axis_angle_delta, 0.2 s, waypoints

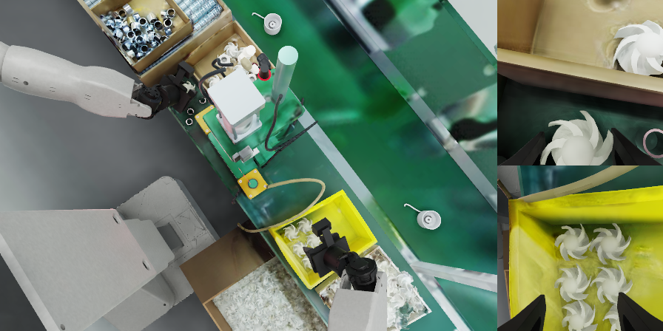R 476 -274 110, -16 41 -90, 97 -12 -23, 53. L 446 322 21, 57 15 -81, 25 -97 0, 49. Camera 397 -85 1117, 6 9 -99, 82 -58 -1

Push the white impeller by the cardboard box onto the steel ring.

right position: 3.6 -2.5 -2.4; rotation: -0.10 -0.93 0.34 1.1; gripper: 5.3
left position: -0.2 0.0 -0.7; rotation: -0.64 0.76 -0.07 4.5; gripper: 0.6
